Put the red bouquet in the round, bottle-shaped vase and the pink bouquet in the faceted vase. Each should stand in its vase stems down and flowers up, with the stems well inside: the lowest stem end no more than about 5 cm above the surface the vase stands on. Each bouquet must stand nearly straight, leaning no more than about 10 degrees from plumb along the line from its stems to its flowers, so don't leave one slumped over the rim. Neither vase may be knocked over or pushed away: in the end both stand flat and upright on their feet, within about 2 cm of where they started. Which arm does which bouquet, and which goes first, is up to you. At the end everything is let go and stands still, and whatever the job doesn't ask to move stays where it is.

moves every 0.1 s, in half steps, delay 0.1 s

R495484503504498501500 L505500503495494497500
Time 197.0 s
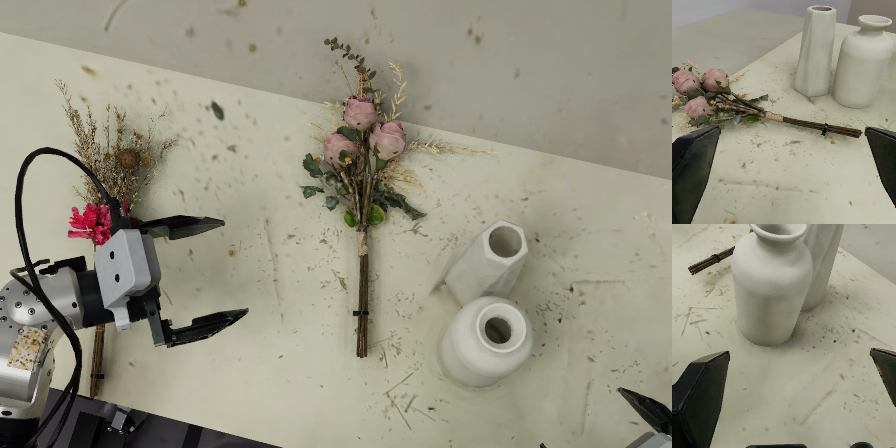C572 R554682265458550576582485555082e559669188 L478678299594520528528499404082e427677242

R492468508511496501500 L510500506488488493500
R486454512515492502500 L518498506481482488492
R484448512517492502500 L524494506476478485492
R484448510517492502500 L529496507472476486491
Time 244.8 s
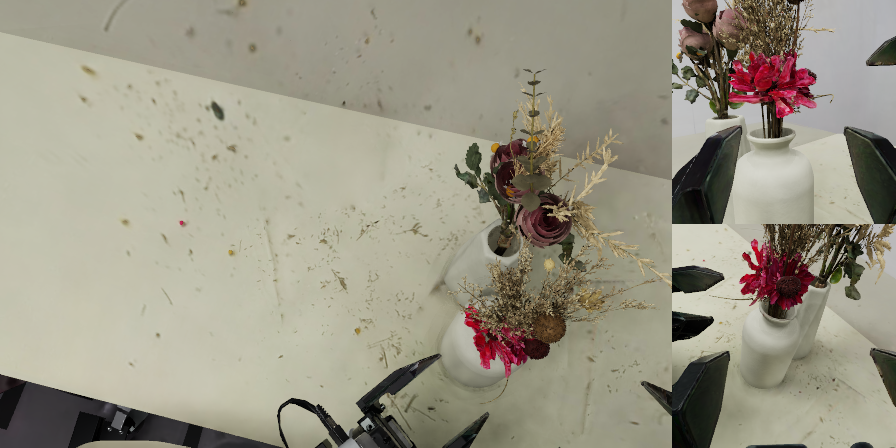C572 R553663264450535580578477559082e560668189 L528672271575465556561504421058e449685252

done
